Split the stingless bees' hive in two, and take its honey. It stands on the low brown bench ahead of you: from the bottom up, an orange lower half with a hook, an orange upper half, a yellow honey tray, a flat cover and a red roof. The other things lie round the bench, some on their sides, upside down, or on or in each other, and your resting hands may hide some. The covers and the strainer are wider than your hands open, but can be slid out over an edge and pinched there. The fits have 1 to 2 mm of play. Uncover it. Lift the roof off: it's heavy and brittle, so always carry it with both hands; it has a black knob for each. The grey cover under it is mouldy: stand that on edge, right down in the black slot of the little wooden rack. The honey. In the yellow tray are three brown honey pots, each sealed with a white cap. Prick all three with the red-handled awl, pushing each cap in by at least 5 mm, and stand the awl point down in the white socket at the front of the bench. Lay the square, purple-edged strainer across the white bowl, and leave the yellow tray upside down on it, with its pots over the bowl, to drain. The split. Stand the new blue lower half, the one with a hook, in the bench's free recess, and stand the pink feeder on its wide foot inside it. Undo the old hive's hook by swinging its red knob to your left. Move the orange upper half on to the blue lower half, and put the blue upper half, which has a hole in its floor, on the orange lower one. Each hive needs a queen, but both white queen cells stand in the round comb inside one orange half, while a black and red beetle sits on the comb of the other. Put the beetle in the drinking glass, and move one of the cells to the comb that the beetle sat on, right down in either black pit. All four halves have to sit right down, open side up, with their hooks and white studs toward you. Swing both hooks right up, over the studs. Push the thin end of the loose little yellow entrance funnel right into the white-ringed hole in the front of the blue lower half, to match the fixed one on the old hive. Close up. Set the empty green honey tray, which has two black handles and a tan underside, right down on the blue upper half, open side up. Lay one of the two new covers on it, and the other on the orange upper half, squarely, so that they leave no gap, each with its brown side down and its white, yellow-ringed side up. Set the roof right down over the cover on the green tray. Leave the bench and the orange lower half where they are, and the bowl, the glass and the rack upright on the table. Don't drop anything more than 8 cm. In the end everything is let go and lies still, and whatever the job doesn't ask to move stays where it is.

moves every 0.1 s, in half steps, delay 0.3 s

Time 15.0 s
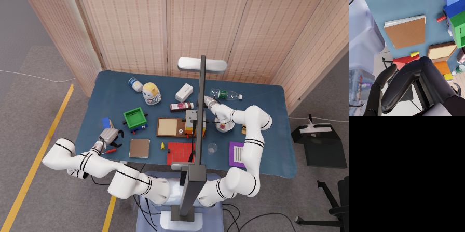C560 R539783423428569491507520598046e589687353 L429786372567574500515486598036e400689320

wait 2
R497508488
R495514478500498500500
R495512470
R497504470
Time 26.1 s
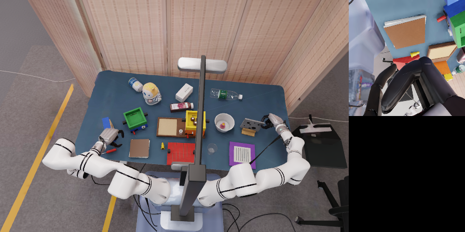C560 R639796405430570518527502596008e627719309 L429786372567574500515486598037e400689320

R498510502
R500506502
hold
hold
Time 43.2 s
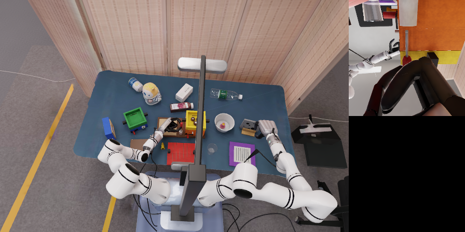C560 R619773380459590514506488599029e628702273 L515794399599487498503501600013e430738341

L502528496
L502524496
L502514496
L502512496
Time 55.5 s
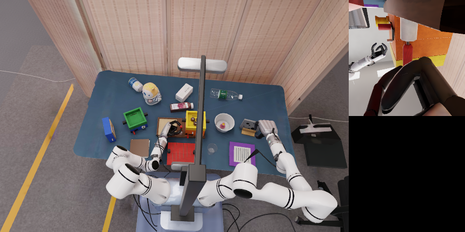C560 R619773380459590514506488599029e628702273 L515798399596487524477503597014e437746336

L502502498500500500518
L502500500500500500505
hold
hold
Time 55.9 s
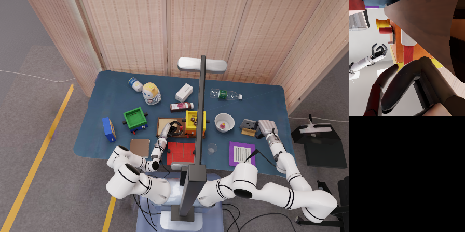C560 R619773380459590514506488599030e628702273 L515799399596487524476503597032e438747337

hold
hold
hold
hold
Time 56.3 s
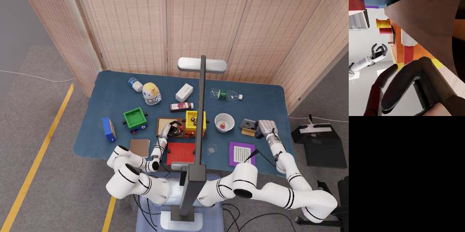C560 R619773380459590514506488599030e628702273 L515799399596487524476503597032e438746337

hold
L472504493
L441508487
L416508498495496520492
L412502508490494536492
L397490515486492543500
L381488519482492551500
L375484522482492553500
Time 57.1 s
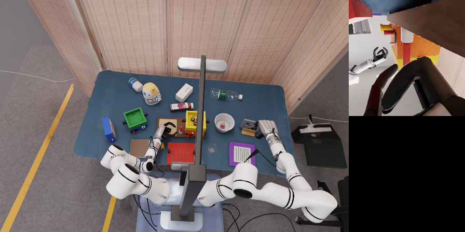C560 R619773380459590514506488599030e628702273 L504801398597497525475503597033e431741337

L379482521484492553500
L381484521482492555500
L381484523482492555500
L383482525484492555500
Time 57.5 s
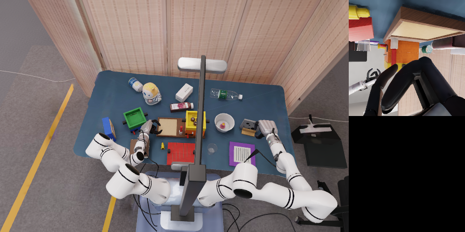C560 R619773380459590514506488599030e628702273 L479801401589537528468505595032e420722344

L381488521485492557500
L401490518486494547500
L419490518490494536500
L465506514495498520500e512500507
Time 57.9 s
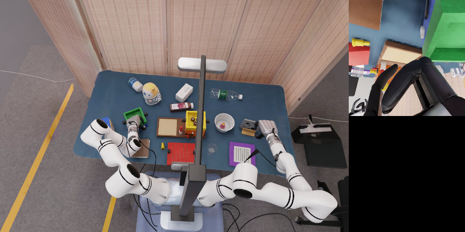C560 R619773380459590514506488599030e628702273 L454800404564573524461503592032e422704350

L501522512e508526506
L512520503
L504508498
L498500500
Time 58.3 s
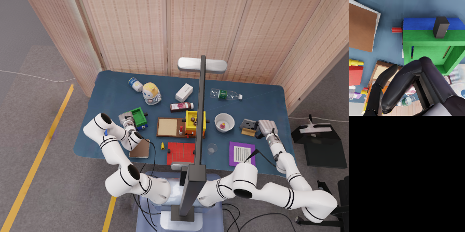C560 R619773380459590514506488599030e628702273 L442800408545587521459499591032e426699353

hold
L504510500
L508518502
L512522501
L506512502
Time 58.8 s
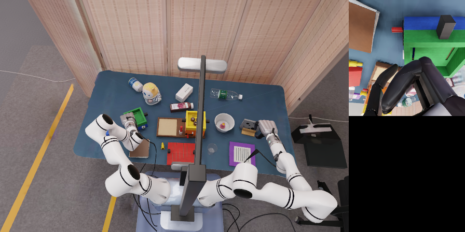C560 R619773380459590514506488599030e628702273 L443802408545587521459500591032e427702354

L506510502
L506510504
L508512504
L508512504
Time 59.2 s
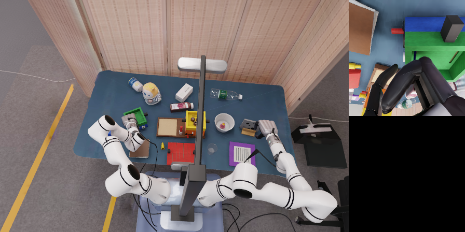C560 R619773380459590514506488599030e628702273 L444805408545587521458500591032e429705355

L510512504
L508508502
L504504500500502498471
L502500500500500498471
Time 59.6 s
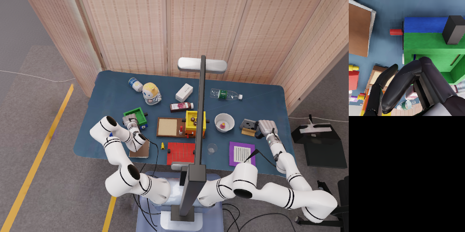C560 R619773380459590514506488599030e628702273 L445807409545587521458500591032e430707355

L498500500500500500495
L496500500500500500495
L498500500500500500495
hold
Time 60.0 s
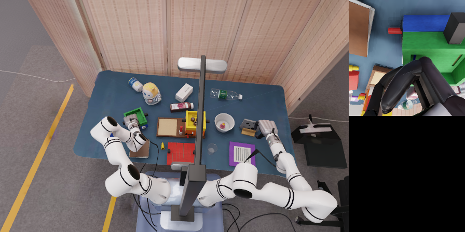C560 R619773380459590514506488599030e628702273 L446808409546586521459500591009e430707355

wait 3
L498480500
L498460500
L507452478502504500495
L514456453502508500495
L515480421498512500495
L510496405500514500495
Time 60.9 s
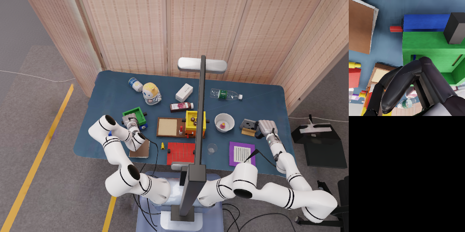C560 R619773380459590514506488599030e628702273 L446803408546586521459500591009e429704355

L513518389498514500495
L515532379498516500495
L519538377498516500495
L517538377496516500495
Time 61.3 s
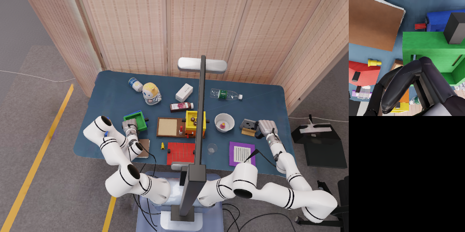C560 R619773380459590514506488599030e628702273 L448799393547586518467499594009e425705352

L515532397498514500495
L512528415498510500495e490570456
L508530454e490546464
L503536484
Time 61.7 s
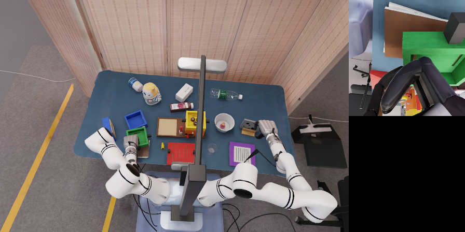C560 R619773380459590514506488599030e628702273 L451806369549586512478499598009e423720347

L502522500
L504508500
hold
L504500498
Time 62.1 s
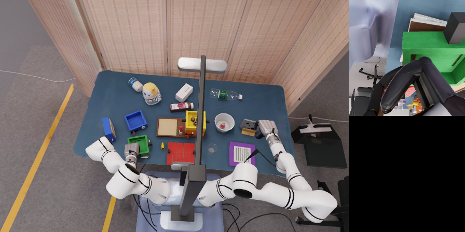C560 R619773380459590514506488599030e628702273 L452812361549587510481500598009e422729341

L504500498
hold
hold
hold
hold
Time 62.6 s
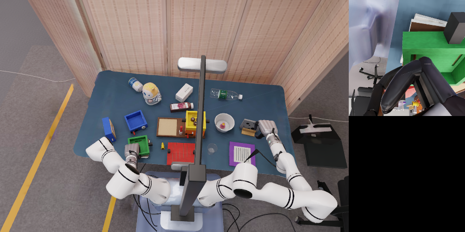C560 R619773380459590514506488599030e628702273 L452812361549586510481500598009e422730341

L500506500
L500512500
L500512498
L500506498500502502531
L500502500500502502531
L500500500500500500517
L500500502500500500505
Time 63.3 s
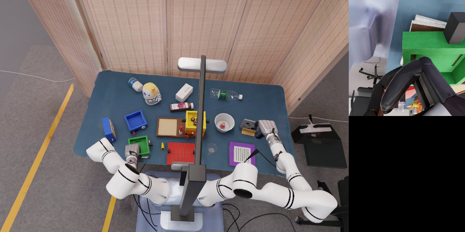C560 R619773380459590514506488599030e628702273 L452814361549586510481500598011e422731340

hold
hold
hold
hold
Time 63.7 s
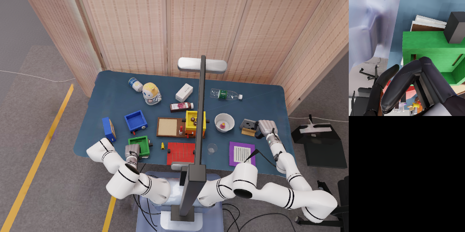C560 R619773380459590514506488599030e628702273 L452814361549587509481500598027e422730340

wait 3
L486474497
L470448493
L469448527500496502506
L481462561500490502506
L490464595502486498500e495422528
L487464611502484498500e499412528
L484470625504484500500
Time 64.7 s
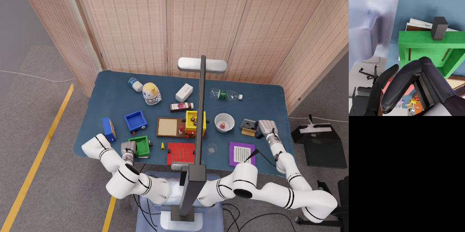C560 R619773380459590514506488599030e628702273 L447806364548587510479500598029e419722343

L486480627504484500500
L487494617502486498500
L487502609502486498500
L489522577502488500500
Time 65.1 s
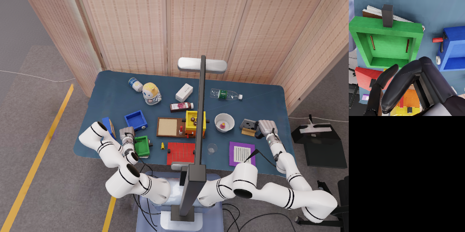C560 R619773380459590514506488599030e628702273 L444801386547587516468500595030e421707349

L496540550502490500500
L509548518
L516538509
L514522501
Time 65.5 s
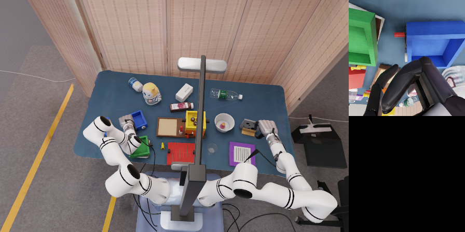C560 R619773380459590514506488599030e628702273 L441803405545587522459498591030e425704352

L508510498
L502502498
hold
hold
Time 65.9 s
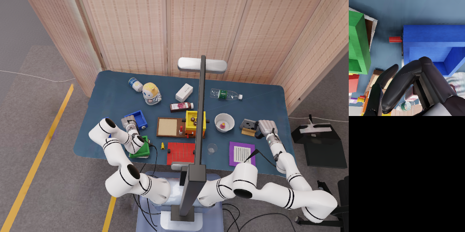C560 R619773380459590514506488599030e628702273 L443809407545587522457499590030e428710354

L506512502
L510520502498502500500
L512522501
L508514500
L506512500
L506512500
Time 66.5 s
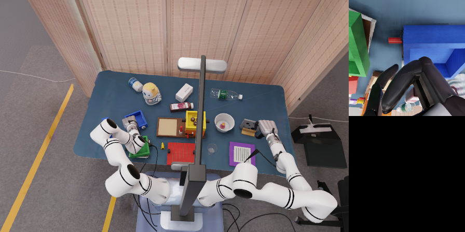C560 R619773380459590514506488599030e628702273 L444812408545587522458499591030e429711354

L508514502
L508516502
L508516502
L506510500
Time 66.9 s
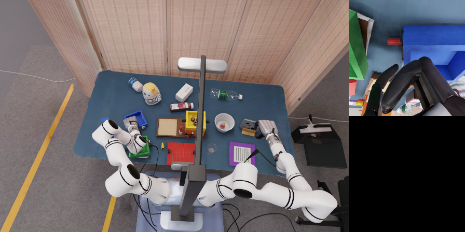C560 R619773380459590514506488599030e628702273 L445814408545587522458499591030e430713354

L502504498500500500466
L500502498500500500466
L500502498500500500492
L500502498498500500495
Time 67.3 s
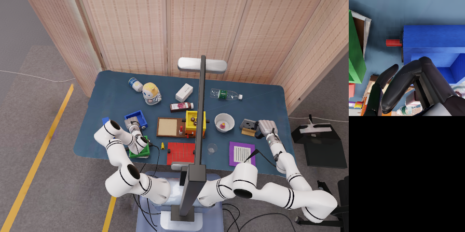C560 R619773380459590514506488599030e628702273 L446816408545587521458500591020e432715354

L500502498498500498495
L500502498500500498495
L500502498
L500504496
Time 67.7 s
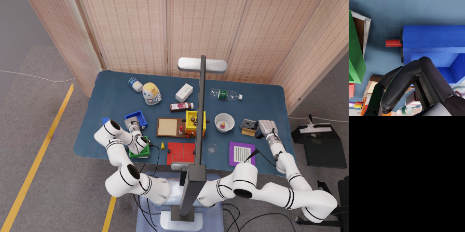C560 R619773380459590514506488599030e628702273 L446816409545587521458499591009e432715354

L500502496
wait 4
L500482500
L500462500
L528454501502510502495
L558454501504518502495
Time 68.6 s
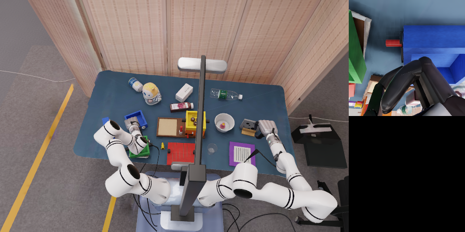C560 R619773380459590514506488599030e628702273 L446816408546586521458500591009e431715354

L590456492504526500495
L604450489504528500495
L612452487504530500495
L611454485504530500495
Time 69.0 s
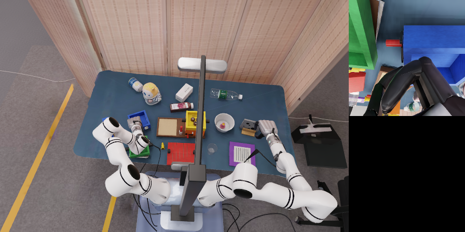C560 R619773380459590514506488599030e628702273 L454809405547587516465501594009e432710356

L611476483504530500495
L613496483504530500495
L595510486504526500495
L578516493504520500495
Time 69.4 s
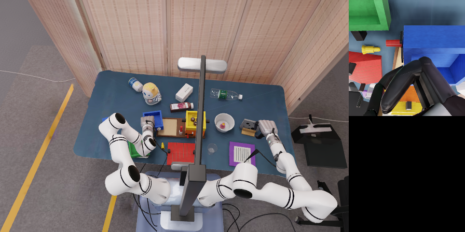C560 R619773380459590514506488599030e628702273 L476802401549587506486501599009e440707359

L540524500504510500495
L514530503e506532494
L498518506
L498504506
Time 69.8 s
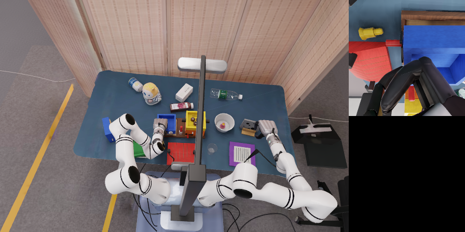C560 R619773380459590514506488599030e628702273 L493805397550586499502500600009e448711360

L500494508
L500494508
L500494508
L500494508
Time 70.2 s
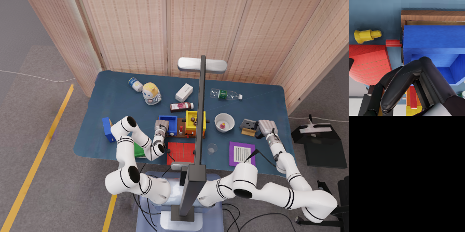C560 R619773380459590514506488599030e628702273 L494809396550586499503500600009e449715360

L498494508
L500496506
L500498504
hold
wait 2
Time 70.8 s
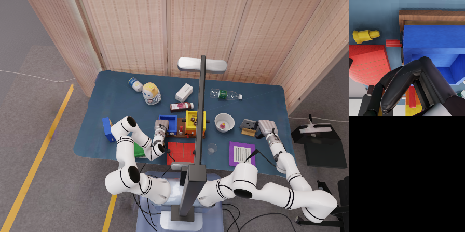C560 R619773380459590514506488599030e628702273 L494808397550586500503499600009e449715360

L500504500
L498510500500502500495
L498512498
L496516496
L498518496
L498516494
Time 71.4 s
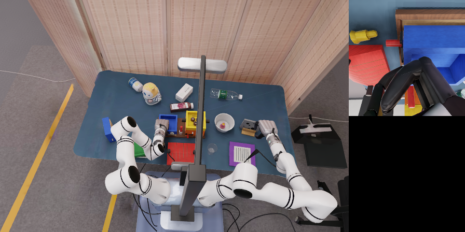C560 R619773380459590514506488599030e628702273 L494809398550586500503498600009e449715360

L498510494
L500506496
L500506496
L500504496
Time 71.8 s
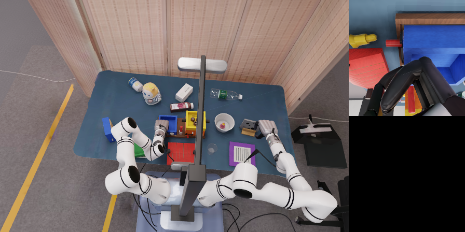C560 R619773380459590514506488599030e628702273 L493811398550586500503498600009e449717359

L498504496
L498504496
L500504498
L500502498
hold
L500502498500500500530
L500502498500500500530
L500500498498500500518
L498498502500500500506
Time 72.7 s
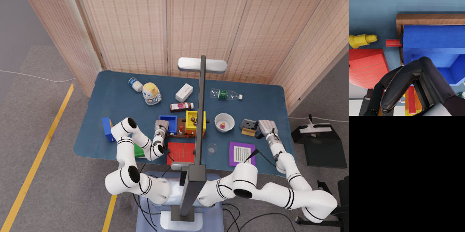C560 R619773380459590514506488599030e628702273 L493811398550586500503498600011e449717359

L500496504
L500496504
hold
R473528531498498494516 L484472503
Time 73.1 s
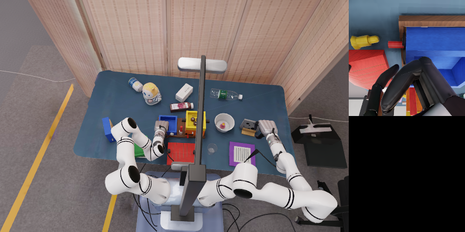C560 R619773380459590514506488599030e628702273 L493812397550586499504499600028e449717359

R447556560494496490516 L470448501
R429566573492492490509 L444446508516504495500
R437566573494494490500 L427460513528508491500
R435566571494494490500 L394470499528506497500
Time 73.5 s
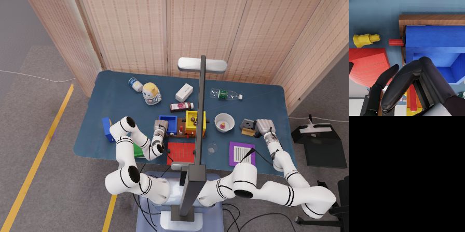C560 R616777384462592512505489599038e629704280 L492808397550586499504499600028e446715359

R433566571492492490500 L379464489528506501500
R435566571492492490500 L373462474518504507500
R433566571494494490500 L372466464509502514500
R441556559494494492500 L380462463505500514500
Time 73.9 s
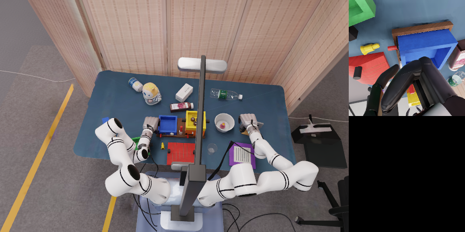C560 R602791399468595506500494600042e629713304 L477798399556582512509480598028e432712355

R452544546494494494500 L380462461505500514500
R475538523 L380462459503500514500e442446451
R482536505 L378464457503500516500e448444448
R494522498 L382466449495498520500
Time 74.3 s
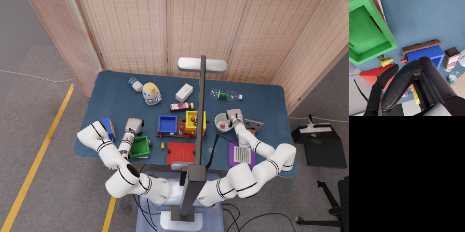C560 R590803413474597500495499600042e620721324 L453790392550585517513473596028e418705347

R496506500 L385470441487496525500
L391470433481496527500
L393470429477496527500
L436482459485496517500
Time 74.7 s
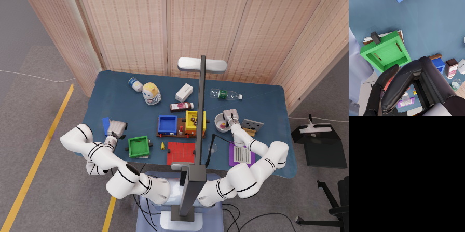C560 R587809415475597498494500600042e616725327 L430783383540590516516476596028e410693339

L479492489494498506500
hold
hold
hold
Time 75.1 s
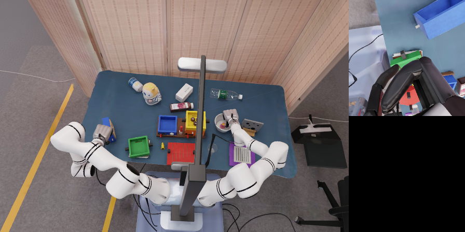C560 R587809415475597498494500600042e616725327 L413779373527596506515489598028e409679334

hold
R498512498
R496522496
R494520494
R496516498500500502482
R498514500500500502482
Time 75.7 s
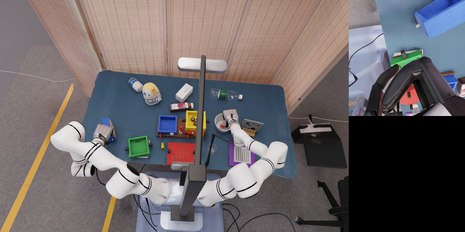C560 R587810415475597499494500600042e616726327 L414779373527596506515490598028e410679334

R498512498500500500492
R496510500
R498512500
R498508500
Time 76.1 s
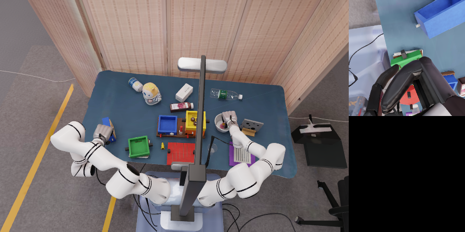C560 R586814414475597498494500600030e614729327 L414779373527596506515490598028e410679334

R496506498
R498506500
R500504500500500500473
R500502500500500500473
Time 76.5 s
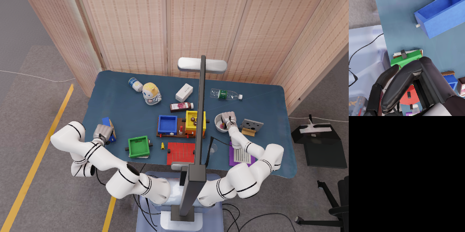C560 R585816414475597498494500600030e613731327 L414779373527596506515490598028e410679334

R500500500500500500484
R500500500500500500484
R500500500500500500484
hold
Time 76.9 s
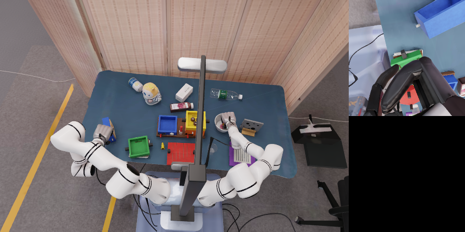C560 R585817414475597498494500600021e613731327 L414779373527596506515490598028e410679334

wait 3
R500470500
R500440500
R504422502
R504420500
R494408500
R484398501500498500490
